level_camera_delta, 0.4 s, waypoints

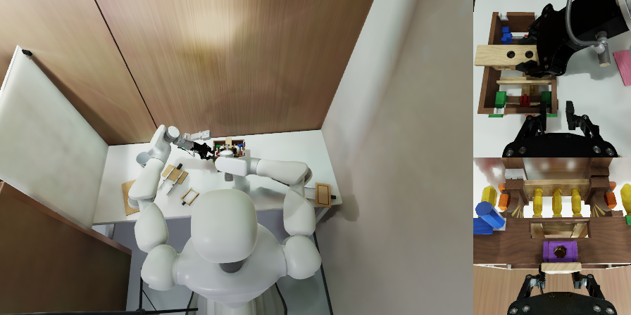R -72 1137 750, -2 70 72, -100 0 -3, 34. L -160 1120 706, 71 71 2, 3 0 -100, 25. Camera 1298, -2 85 52, 100 3 0

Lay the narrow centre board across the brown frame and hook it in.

R500497497500499500516 L520520503500500500499
